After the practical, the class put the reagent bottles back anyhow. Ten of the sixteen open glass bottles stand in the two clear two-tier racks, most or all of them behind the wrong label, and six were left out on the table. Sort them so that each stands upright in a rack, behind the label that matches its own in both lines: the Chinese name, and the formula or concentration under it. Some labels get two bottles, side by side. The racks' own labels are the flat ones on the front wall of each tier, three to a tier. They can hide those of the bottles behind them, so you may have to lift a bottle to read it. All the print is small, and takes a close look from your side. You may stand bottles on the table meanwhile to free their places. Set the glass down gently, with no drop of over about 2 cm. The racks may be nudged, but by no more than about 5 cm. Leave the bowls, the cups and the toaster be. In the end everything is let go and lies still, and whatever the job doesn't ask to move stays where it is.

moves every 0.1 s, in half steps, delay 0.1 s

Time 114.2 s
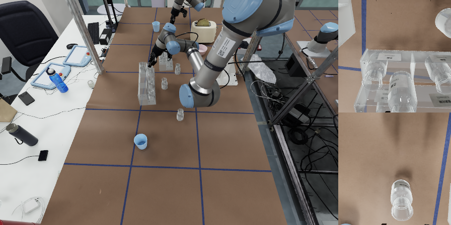C555 R499719652466594501497500400055 L461713507450587496508500400039

hold
R496528504 L500536500
R492554506 L500570500
R490576508 L500598500
R490588506 L504616500
R494578502 L504600500
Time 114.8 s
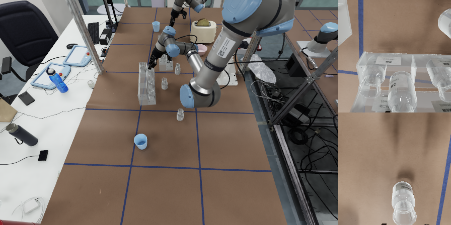C555 R499724653466594501497500400055 L460719507450587496508500400039

R498562500 L504582500
R500540498 L504554500
R500524498 L502532502
R500514498500502500460 L502518502500500500514
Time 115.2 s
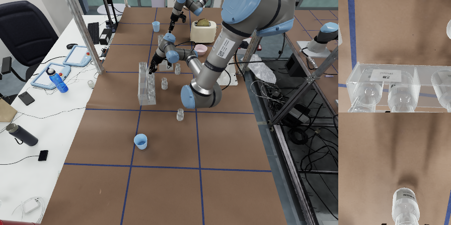C555 R498731653466594501497500400055 L460729507450587496508500400039

R500508498500502500460 L502510502500500500507
R500504498500502500460 L502506502500500500507
L502502502500500500507
R500502500500500500461 L502502502500500500506
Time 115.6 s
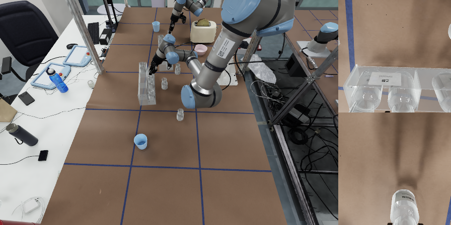C555 R498733653466594502496500400039 L460731507450587496508500400044

R500502500500500500461
R502462502500500500461
R502422502
R502372502
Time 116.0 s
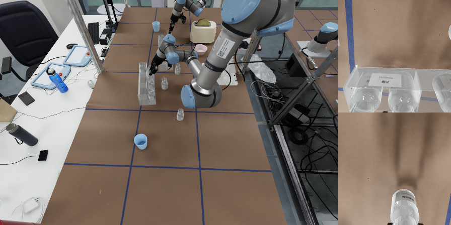C555 R498732653466594502496500400039 L460731507450587496508500400046

R500334502
R500330502
R502338502
R502390502
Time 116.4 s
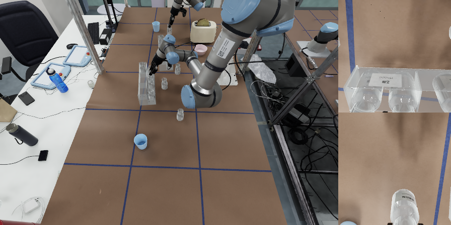C555 R498715653466594502496500400039 L460731507450587496508500400046

R502438502
R502470502
R502488502
R502494502
